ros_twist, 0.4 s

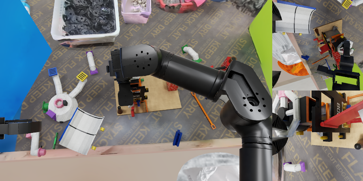R 572 59 165, 49 6 -87, -12 99 0, 13. L 308 277 290, 25 -75 -61, -27 -66 70, 94. Camera 146 3 873, 42 0 -91, 0 -100 0

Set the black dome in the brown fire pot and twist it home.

right_twist: {linear: {x: -0.020, y: -0.003, z: -0.001}, angular: {x: 0.00, y: -0.02, z: -0.03}}
right_gripper: {position: 0.000}
left_twist: {linear: {x: 0.000, y: 0.000, z: 0.000}, angular: {x: 0.00, y: 0.00, z: 0.00}}
left_gripper: {position: 0.094}
